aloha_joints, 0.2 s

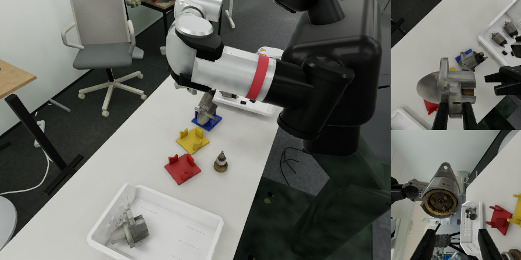R joints -3 -25 -3 -109 73 -50 85, 341 -122 292, 55 83 -10, 9 -18 -98, 55. L joints -115 42 -74 -89 92 73 57, 412 -39 409, 19 -24 -95, -68 -73 5, 17. Camera 41 691 913, 31 -61 -73, -89 -45 0
[-2.002, 0.741, -1.300, -1.551, 1.599, 1.283, 0.986, 0.19, -0.045, -0.445, -0.052, -1.896, 1.267, -0.871, 1.476, 0.61]

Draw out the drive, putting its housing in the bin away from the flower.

[-2.002, 0.741, -1.300, -1.551, 1.599, 1.283, 0.986, 0.01, -0.020, -0.328, -0.020, -1.886, 1.132, -0.764, 1.432, 0.62]
